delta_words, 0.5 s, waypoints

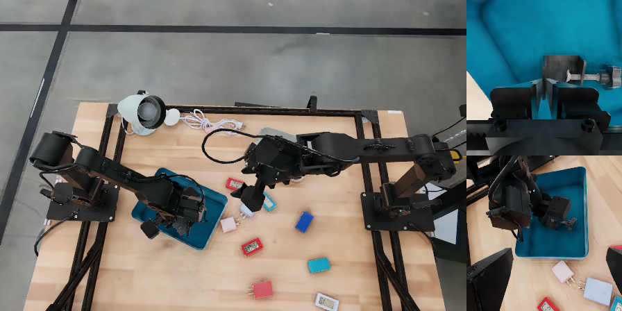R 18 752 279, -69 72 3, 35 30 89, 72. L -184 993 252, 0 100 0, 75 0 67, 4. Camera 1039, 0 91 42, 100 0 0

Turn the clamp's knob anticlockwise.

R left 12 down 10 away 1 tipnear 25 cw 24 tipleft 1 close 1 L right 4 up 86 away 3 tipaway 5 cw 5 tipright 4 close 4
